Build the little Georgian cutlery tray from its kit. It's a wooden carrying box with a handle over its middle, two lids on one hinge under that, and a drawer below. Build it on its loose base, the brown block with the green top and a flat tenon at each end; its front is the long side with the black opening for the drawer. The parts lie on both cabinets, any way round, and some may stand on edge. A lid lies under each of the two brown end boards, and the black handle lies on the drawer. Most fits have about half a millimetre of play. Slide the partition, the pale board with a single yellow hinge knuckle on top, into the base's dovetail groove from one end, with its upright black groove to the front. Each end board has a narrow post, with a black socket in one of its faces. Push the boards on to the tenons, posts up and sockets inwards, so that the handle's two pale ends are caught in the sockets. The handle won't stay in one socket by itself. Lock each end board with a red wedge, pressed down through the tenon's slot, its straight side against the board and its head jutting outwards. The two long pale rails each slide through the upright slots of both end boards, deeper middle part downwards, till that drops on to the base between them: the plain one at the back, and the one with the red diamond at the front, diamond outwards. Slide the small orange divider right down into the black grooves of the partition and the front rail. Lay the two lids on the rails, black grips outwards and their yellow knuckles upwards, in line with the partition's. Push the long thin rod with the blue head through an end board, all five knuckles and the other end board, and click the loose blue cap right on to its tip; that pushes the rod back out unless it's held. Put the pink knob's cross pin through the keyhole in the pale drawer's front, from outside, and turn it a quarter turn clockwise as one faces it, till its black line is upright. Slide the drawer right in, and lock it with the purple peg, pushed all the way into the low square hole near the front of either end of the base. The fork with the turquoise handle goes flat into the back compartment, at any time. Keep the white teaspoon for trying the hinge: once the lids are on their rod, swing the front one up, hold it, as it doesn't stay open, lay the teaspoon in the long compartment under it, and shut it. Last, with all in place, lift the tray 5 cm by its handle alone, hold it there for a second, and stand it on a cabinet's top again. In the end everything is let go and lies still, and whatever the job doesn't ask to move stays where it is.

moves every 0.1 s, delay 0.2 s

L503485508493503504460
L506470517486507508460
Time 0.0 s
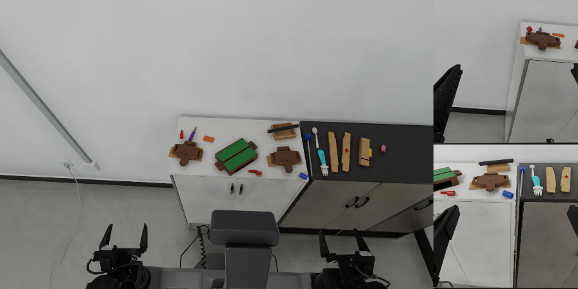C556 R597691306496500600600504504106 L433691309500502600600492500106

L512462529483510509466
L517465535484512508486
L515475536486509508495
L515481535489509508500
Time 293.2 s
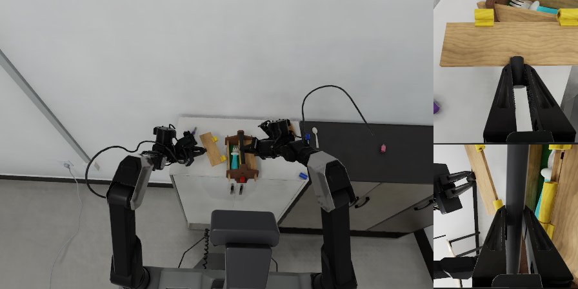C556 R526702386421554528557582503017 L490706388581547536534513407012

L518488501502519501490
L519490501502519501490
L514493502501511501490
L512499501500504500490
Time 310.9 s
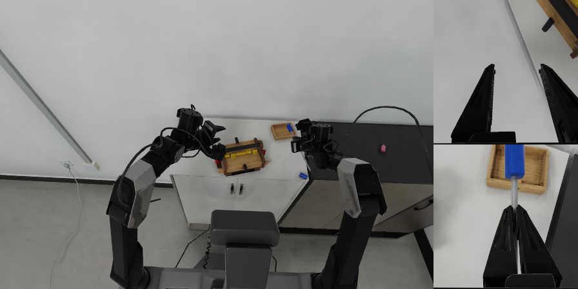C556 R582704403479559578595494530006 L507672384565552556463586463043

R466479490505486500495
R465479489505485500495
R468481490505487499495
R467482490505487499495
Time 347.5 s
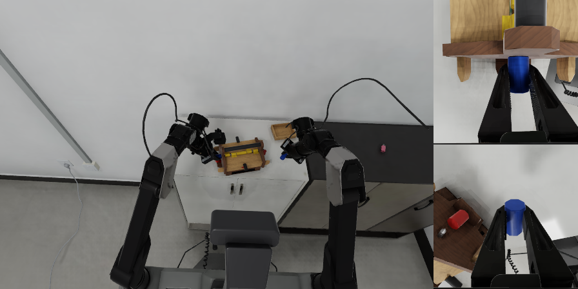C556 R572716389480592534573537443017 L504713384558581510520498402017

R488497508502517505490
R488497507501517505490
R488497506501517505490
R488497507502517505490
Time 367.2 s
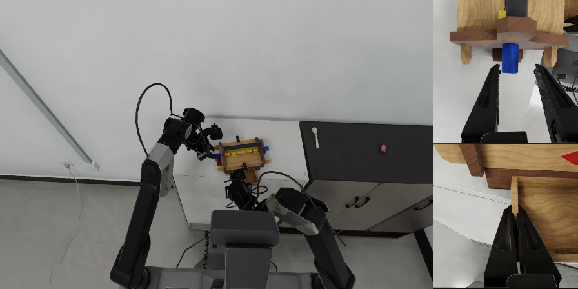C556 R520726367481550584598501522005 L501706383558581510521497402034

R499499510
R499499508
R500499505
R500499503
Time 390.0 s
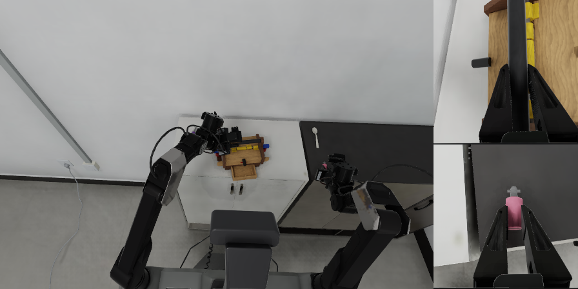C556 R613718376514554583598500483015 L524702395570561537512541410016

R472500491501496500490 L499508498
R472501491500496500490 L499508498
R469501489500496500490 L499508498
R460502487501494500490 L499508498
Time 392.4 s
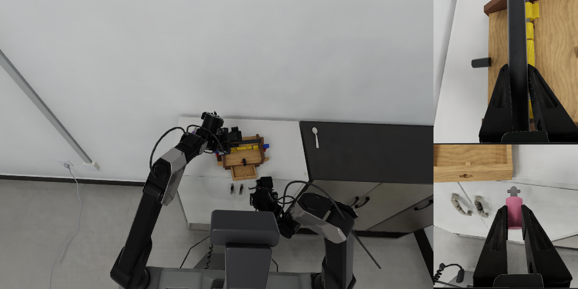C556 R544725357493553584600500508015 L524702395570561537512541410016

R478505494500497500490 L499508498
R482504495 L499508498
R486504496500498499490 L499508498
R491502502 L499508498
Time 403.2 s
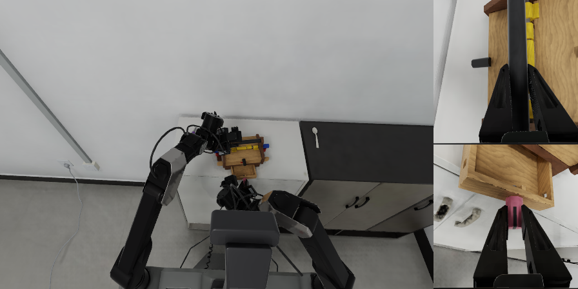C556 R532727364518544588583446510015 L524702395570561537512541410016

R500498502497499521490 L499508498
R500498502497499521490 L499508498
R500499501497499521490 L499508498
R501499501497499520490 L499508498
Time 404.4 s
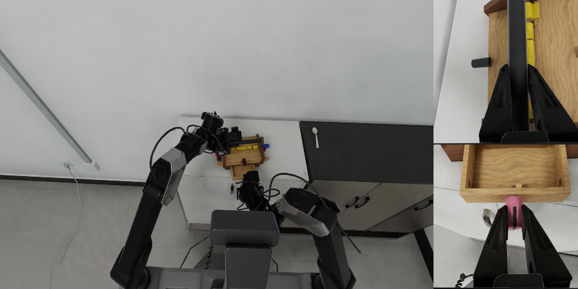C556 R532727364486552584599506513015 L524702395570561537512541410016

L499508498
L499508498
L499508498
L499508498
R500498502499500497490 L499508498
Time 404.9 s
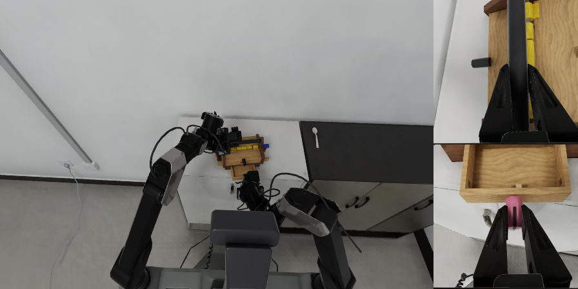C556 R532727364485552584599507513015 L524702395570561537512541410016

R500497504498500494490 L499508498
R500498506499500495490 L499508498
R500498508 L499508498
R501500508 L499508498
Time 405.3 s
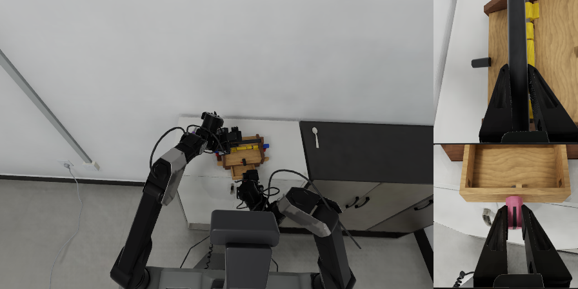C556 R531726364487554583599505513015 L524702395570561537512541410016

R501501508 L499508498
R501502508 L499508498
R501502507500500497490 L499508498
R500501508 L499508498
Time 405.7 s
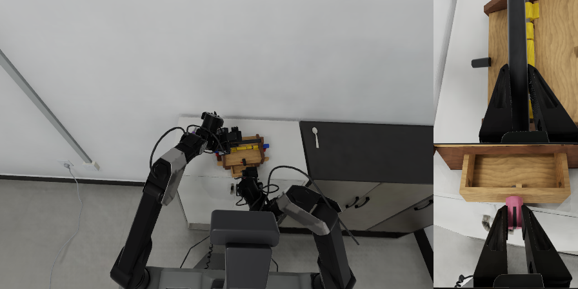C556 R531726367487554583599505513015 L524702395570561537512541410016

R500501508 L499508498
R500501508 L499508498
R500501508 L499508498
R500501508 L499508498
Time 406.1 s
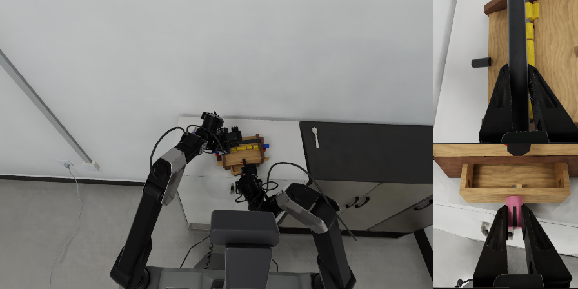C556 R531726370487555583599504513015 L524702395570561537512541410016

R500501507 L499508498
R500501507 L499508498
R500501508 L499508498
R500501508 L499508498
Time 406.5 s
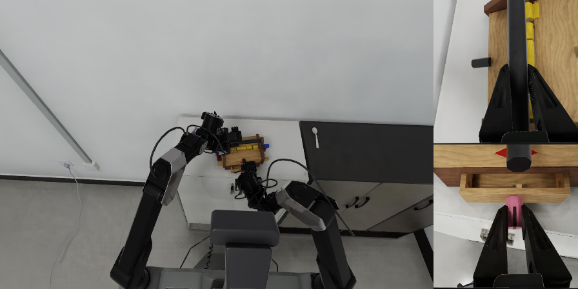C556 R530726373487555583599504513015 L524702395570561537512541410016

R500501508 L499508498
R500501508 L499508498
R500501505 L499508498
R500501505 L499508498
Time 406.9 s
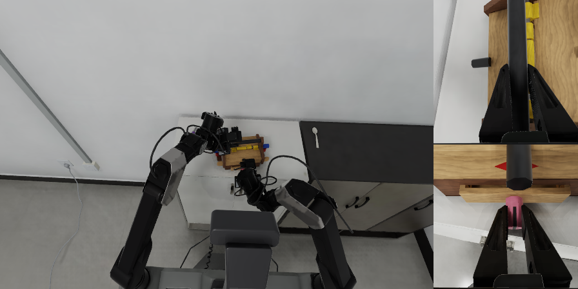C556 R530726376487555583599504513015 L524702395570561537512541410016

R500501506 L499508498
R500501506 L499508498
R501501503 L499508498
R501501503 L499508497
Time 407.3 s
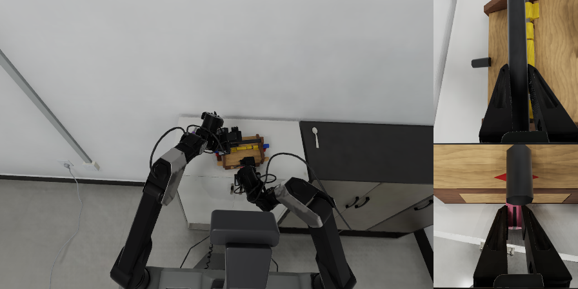C556 R530726378487555583599503513015 L524702395570561537512541410016

R501501502 L499508497
R501501502 L499508497
R501501502 L499508497
R501501502 L499508497
R501501502 L499508497
R501501502 L499508497
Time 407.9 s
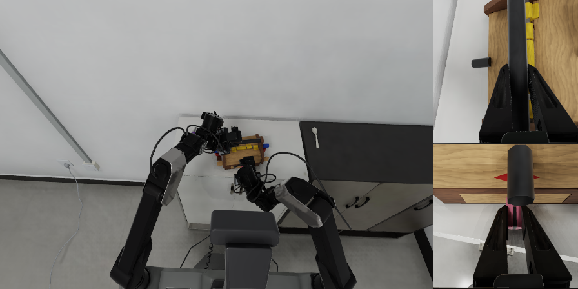C556 R530726378487555583599503513015 L524702395570561537512541410016

R501500500499500503490 L499508497
R501500499499500508490 L499508497
R501500499499500506517 L500508497498500501522
R501500499500500502517 L500508497498500501522
R501501499500500499514 L500506497498500501518
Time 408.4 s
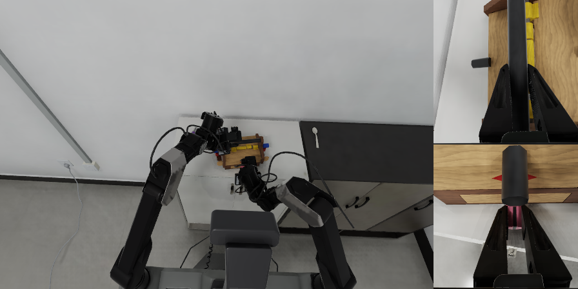C556 R530726378484555582599509513016 L523702395570561537512541410018

R502501499 L501490500
R502501499 L501490501
R502501498 L501491501
L501493501
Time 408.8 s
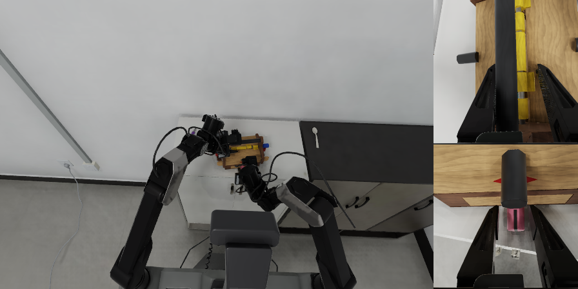C556 R529726378483554582598511513031 L523707394569564535511538408038

R503493487 L494480499503500498500
R505486475 L487468498504500498500
R502485478 L488472499504500498500
R497489488 L485478499
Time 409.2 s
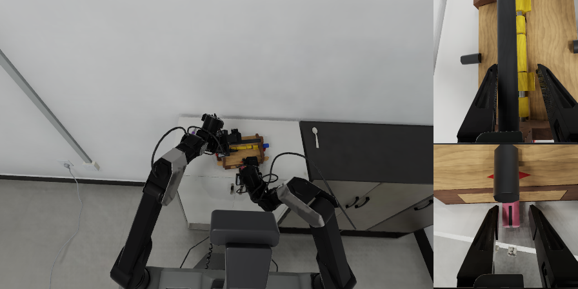C556 R531725376485555582599510512031 L523703393569563535511539409038

R499495496 L483482496500499500500
R500500497 L476480502498492498500
R499500498 L472473510498486495500
R499500498 L476478512499487496500
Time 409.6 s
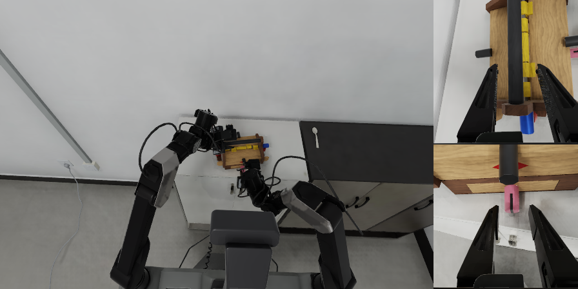C556 R531722372484554583599510513031 L517694391570561537514540409038

R499501498 L476492514499486495500
L473502516498483494500
L467514518496481494500
L466518517496481494500
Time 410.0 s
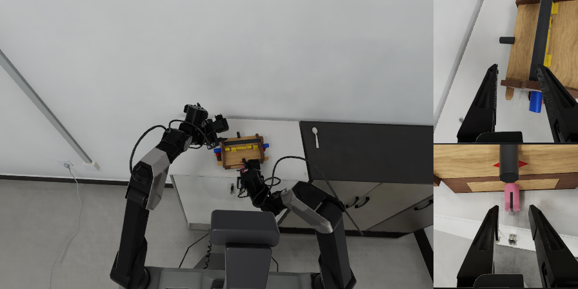C556 R531722372484554583599510513031 L509687396566557549534535413038

L468522516496482494500
L469523515496482494500
L478517510498488496500
L479518510498489497500
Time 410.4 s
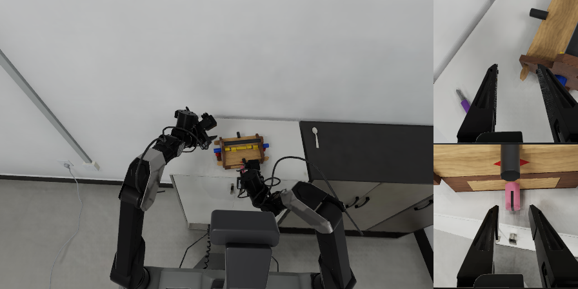C556 R531722372484554583599510513031 L498694402557555561558525422038

L476521513497486495500
L478519511497488496500
L477524511497487496500
L475524513497485495500
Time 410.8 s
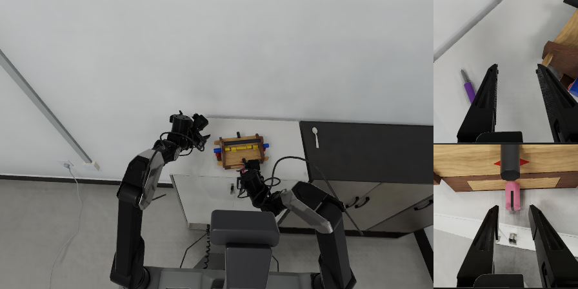C556 R531722372484554583599510513031 L490700407550554568572518433038

L478521510497488497500
L478521510497489497500
L479519511498488496500
L478519511498488496500
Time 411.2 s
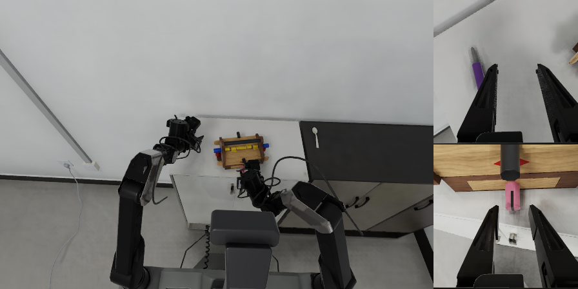C556 R531722372484554583599510513031 L483708411541555573583511445038

L485514506498493498500
L488511505498494499500
L488509506499493498500
L487508506500494498500
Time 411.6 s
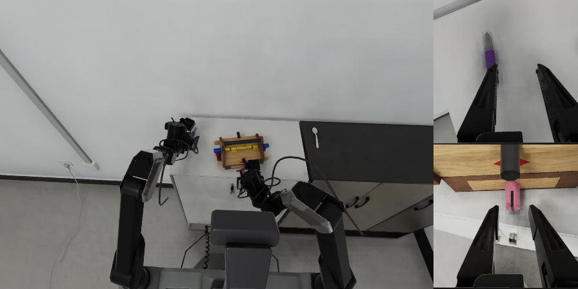C556 R531722372484554583599510513031 L477714414534556576589505456038

L488509505499495499500
L490509504499495499500
L491507504499495499500
L491506504500496499500
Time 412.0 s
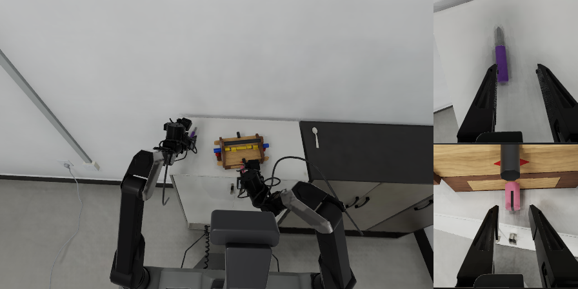C556 R531722372484554583599510513031 L474717415530556577592502462038

L491506504500496499500
L492506504499496499500
L494504503
L495501502
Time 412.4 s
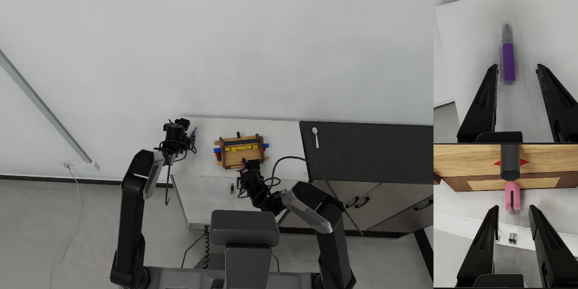C556 R531722372484554583599510513031 L472718417527556578594500467038

L496499502
L496500502
L496500502
L496499502
L497500501
hold
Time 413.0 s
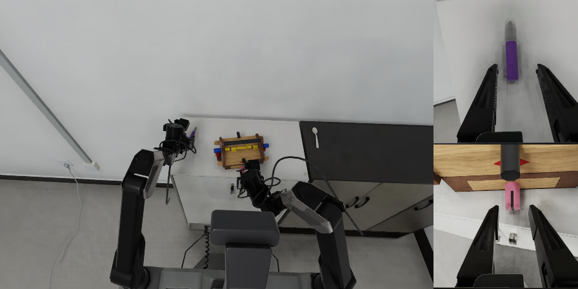C556 R531722372484554583599510513031 L472719417527557578595500468038

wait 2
L501507504501500500492
L503512508501501500492
L503516508500501500495
L503512507
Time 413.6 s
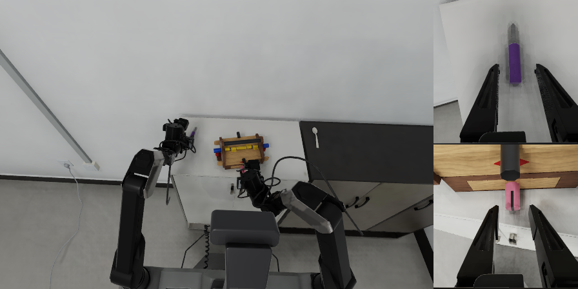C556 R531722372484554583599510513031 L471720418526556579595500468033

L502505505
L503503504
L503503505
L503505505
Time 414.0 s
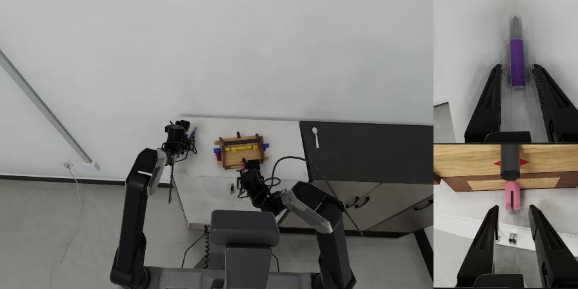C556 R531722372484554583599510513031 L472725420526556578595500468031

L504507504
L504506504
L504502503
L503500502500501500469
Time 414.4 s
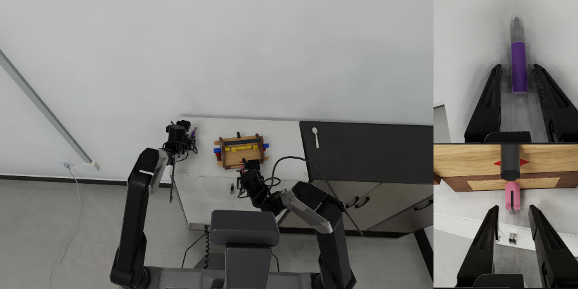C556 R531722372484554583599510513031 L472727422526556578595500468031

L503498501500501500469
L502498500500501500483
L502499500500500500487
L503499500500500500487
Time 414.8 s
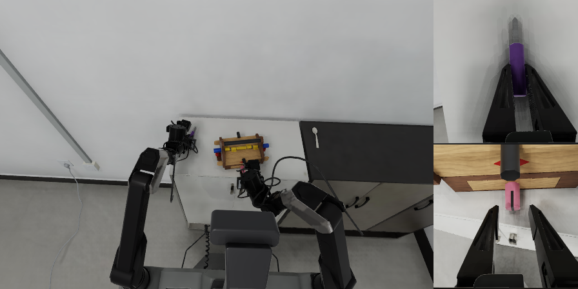C556 R531722372484554583599510513031 L472728423526556579595500468013

L502499500500501500487
hold
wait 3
R494488495502499499468 L501486498
R488476490505499499468 L501473496501502500490
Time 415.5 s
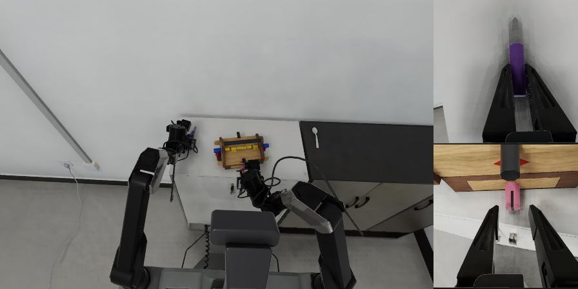C556 R531722372484554583599510513031 L472728423526556578595500468013

R484471489506498500482 L503471483502507501490
R484472491506498501500 L504476472504510502490
R488476493505498500500 L503488462502511502490
R492484495503498500500 L502495474500507501490
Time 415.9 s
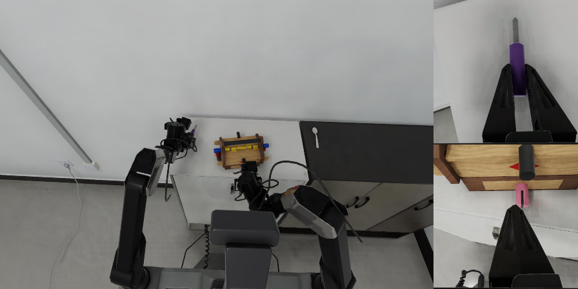C556 R528716368484551585599507514000 L474720419531555577592502462013

R491485500503499500500 L502496474500507501490
R489484503504499500500 L504493469502511502490
R486481504506498500500 L504492461502512502490
R490487502504499500500 L502492475502507501490
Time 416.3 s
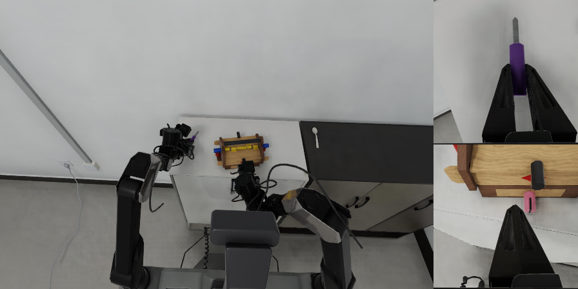C556 R525710367483547587599505516000 L475717407539555574587505450013

R491492511504499500500 L502494475502508502490
R491493520505499500500 L505494469502512502490
R492496523505500500500 L504496467501512502490
R494501528505500499500 L506495469503514502490
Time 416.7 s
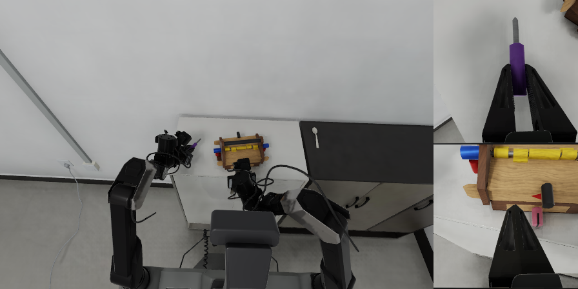C556 R520705369481542589598503519000 L477715396548554569578508438013

R492504533506499499500 L508498468503517503490
R496510525504500499500 L509505471502518503490
R501517514 L510508478502518503490
R501518506 L511513488502518504490
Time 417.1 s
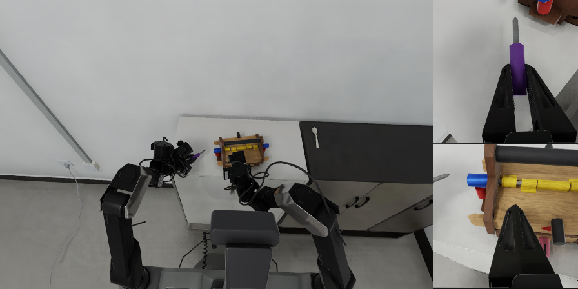C556 R517704379480535592598501521000 L480713383561553558562514422013

R502516504 L513516495502518504490
R502515501 L514519502503518503490
R502513500 L515519505503517502490
R502508501 L509514504501510502490
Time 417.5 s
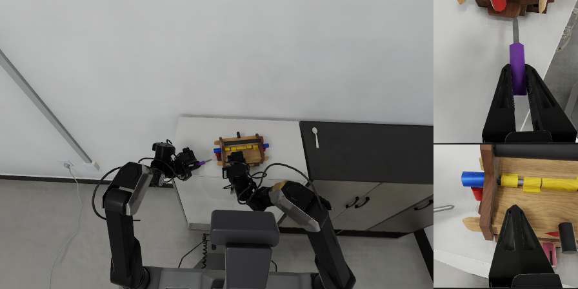C556 R516709381480534592598501521000 L486717378572554543538521410013

R501506500 L508511504500509502490
R502506500 L509510503502510502490
R501507500 L509510504502509501490
R502507500 L508511501500508501490
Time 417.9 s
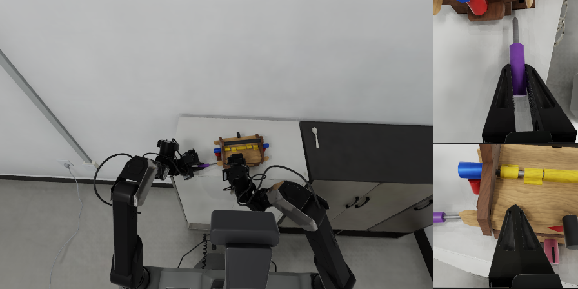C556 R516711380480533592598501521000 L489723379577555532521525406013

R502507500 L505505501500505501490
R502507500 L505501502
R502506500 L507500501
R502506501 L509500501
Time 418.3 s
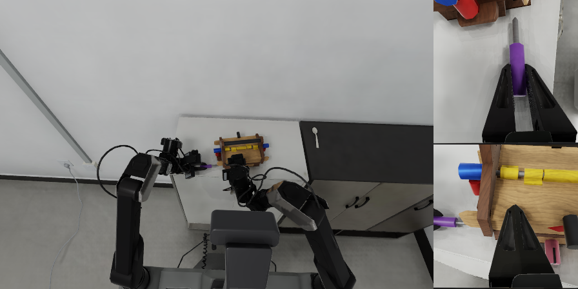C556 R516711381480532593598502520000 L491726380579556526513526404013

R502506501 L509500501
R501506500 L508501502
R501506500 L505500501
R501506500 L502500501
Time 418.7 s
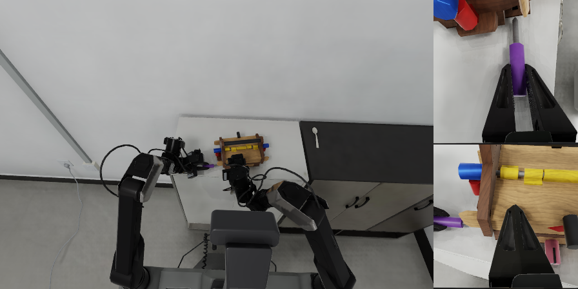C556 R516711381480532593598502520000 L494725380579556525512526404013

R501506500
R501505500
R501505500
R501505500
R501505500
R501505500
R501505500
R501505500 L503501500
R501505500 L506502500
R501505500 L506502500
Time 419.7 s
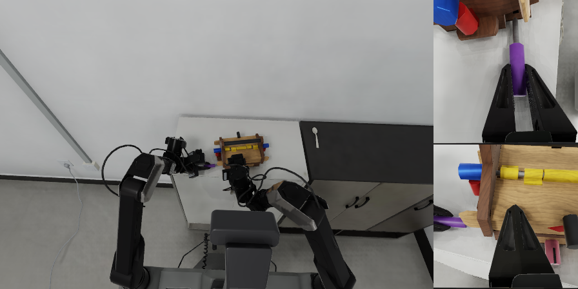C556 R516711381480532593598502520000 L495725381579556525512526404013

R501506500 L505501501500500499490
R501505500 L503500501
R501505500 L503500500
R501505500 L505500500500500500508
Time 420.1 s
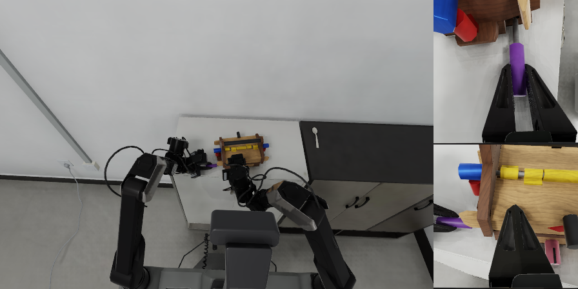C556 R516711381480532593598502520000 L497726381579556526513526404013

R501505500 L507500501
R501506500 L506500501
R501505499 L507500501
R501505499 L506500501
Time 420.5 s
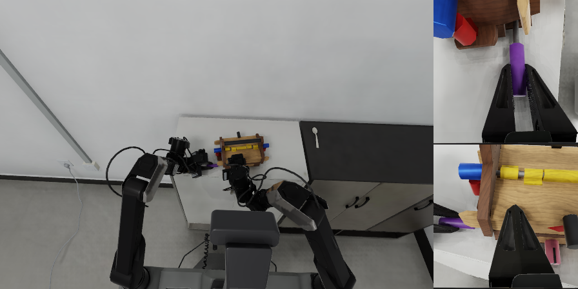C556 R517711381481532593598502520000 L499726381579556526513526404014

R501505499 L508500501
R501505499 L507500501
R501505499 L506500501
R501505499 L506500501
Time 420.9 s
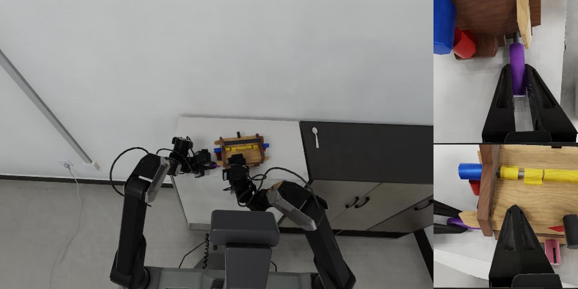C556 R517711381481532593598502520000 L501726381579555526513526404014

R501505499 L508500501
R501505499 L506500501
R501505499 L506500501
R501505499 L506500501
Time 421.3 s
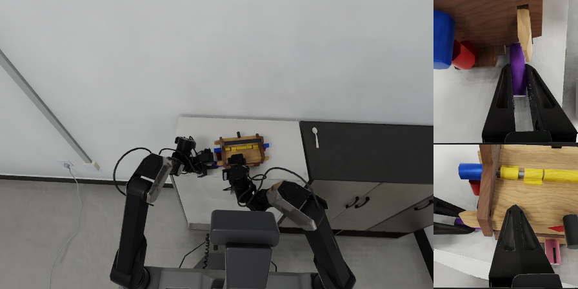C556 R517711381481532593598502520000 L504726382579555526513526404014

R501505499 L508500501
R501505499 L506500501
R500505499 L505500500
R500505499 L504500500
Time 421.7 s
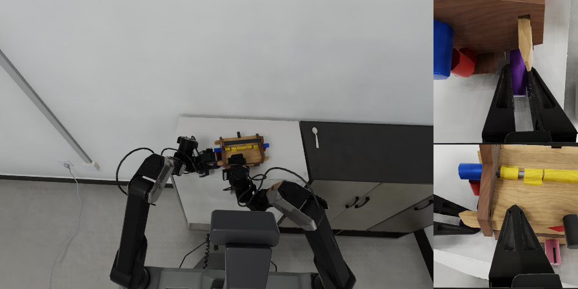C556 R517711381481532593598502520000 L505726382579556526513526404014

R499505498 L504500499
R499505498 L504500499
R499505498 L504500499
R499505498 L504500499
R499505498 L503500499
R499505498 L503500499
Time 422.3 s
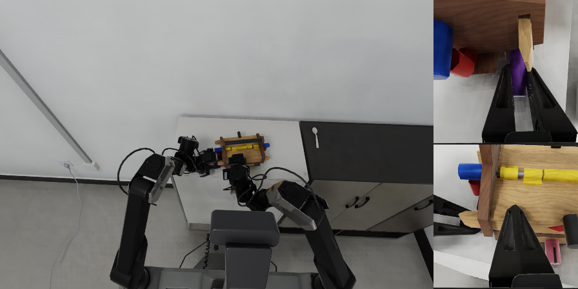C556 R517711381481532593598502519000 L506726382579556526514526404014

R499505498 L503500499
R499494498500500500500 L503499499500501500514
R498483498501500502500 L502500499500501500509
R503480487 L487493496
R506477477 L471487493499498501500
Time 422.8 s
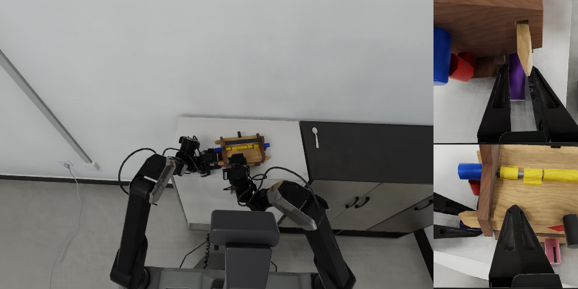C556 R517711381482533593598501519000 L507726382579555526513527404021

R517477486500501502500 L469484493500497501500
R526474502498501503500 L476484493502499501500
R535472514498503504500 L482488491502500501500
R530475514500504504500 L486493493
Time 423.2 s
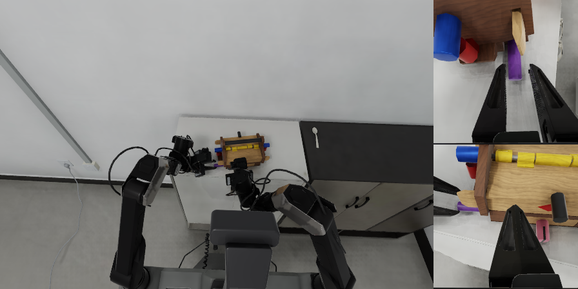C556 R521710375482538591598499520000 L501721380579555527513528405023

R529477514500504504530 L493493492505501501500
R530480515499503504530 L499491491510502502500
R537480519498504503521 L501490489512503502500
R528479516500503503500 L501493490508502502500
